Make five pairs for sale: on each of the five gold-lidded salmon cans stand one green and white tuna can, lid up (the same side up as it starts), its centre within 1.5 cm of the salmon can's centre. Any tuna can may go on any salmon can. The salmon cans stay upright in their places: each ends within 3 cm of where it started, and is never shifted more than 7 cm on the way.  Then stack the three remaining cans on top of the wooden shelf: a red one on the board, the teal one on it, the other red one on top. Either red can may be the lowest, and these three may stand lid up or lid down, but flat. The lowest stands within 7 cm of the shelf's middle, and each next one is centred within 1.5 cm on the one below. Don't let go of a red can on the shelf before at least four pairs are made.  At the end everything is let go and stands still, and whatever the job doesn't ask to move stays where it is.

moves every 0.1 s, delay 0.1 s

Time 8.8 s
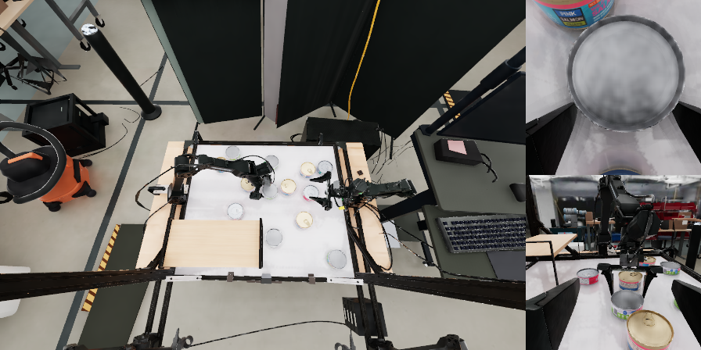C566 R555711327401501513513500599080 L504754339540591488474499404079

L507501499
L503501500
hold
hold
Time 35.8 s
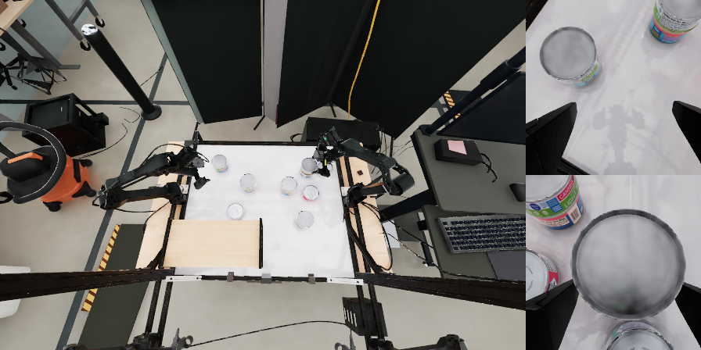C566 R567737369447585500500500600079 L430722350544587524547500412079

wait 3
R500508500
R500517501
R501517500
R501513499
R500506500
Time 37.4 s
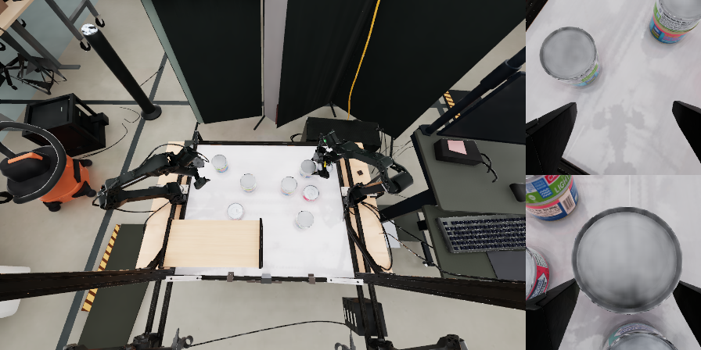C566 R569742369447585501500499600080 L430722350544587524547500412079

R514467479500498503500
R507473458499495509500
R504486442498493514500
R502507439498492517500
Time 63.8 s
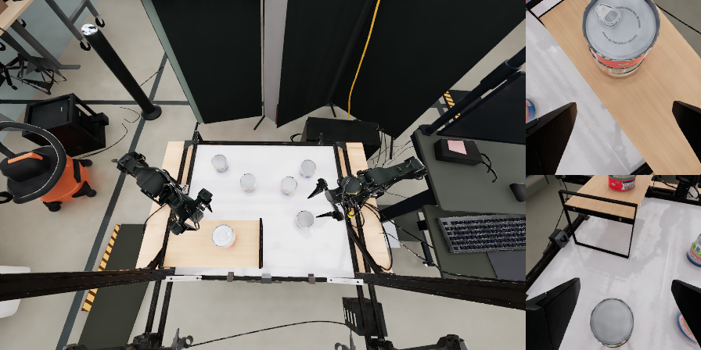C566 R552698301422558474468499595079 L444690285533591475440500420079

hold
hold
hold
hold
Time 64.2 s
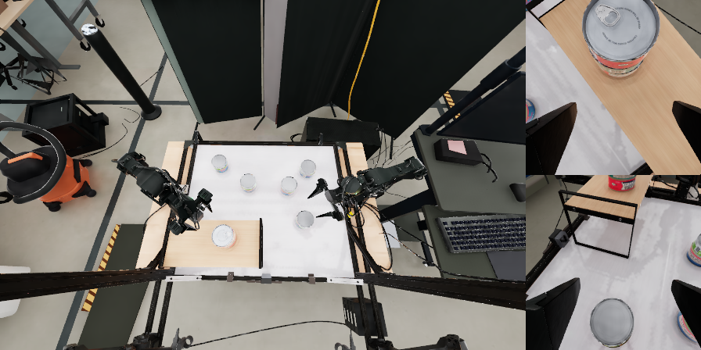C566 R552698301422558474468499595079 L444689285534591475440500420079

hold
hold
hold
hold
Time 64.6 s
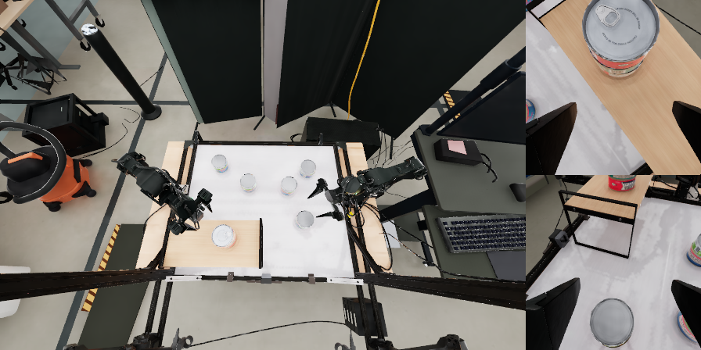C566 R552698301422558474468499595079 L444689285534591475440500420079

hold
hold
hold
hold
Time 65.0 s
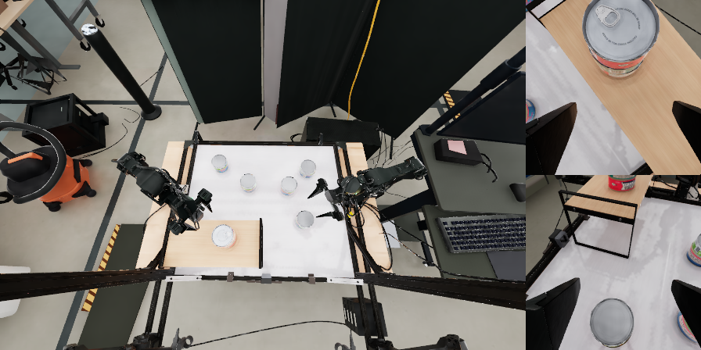C566 R552698301422558474468499595079 L444689285534591475440500420079

done
